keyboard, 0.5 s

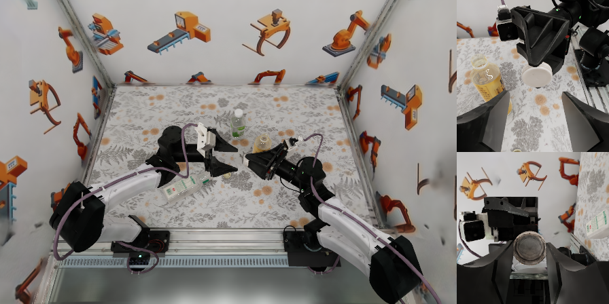R 77 706 376, -81 0 58, -1 100 0, 38. L 26 700 375, 100 -1 -1, -1 1 -100, 64. Camera 945, 1 87 50, 100 -1 0

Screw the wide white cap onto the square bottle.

R> x5 L> d24 f1 s2 x5
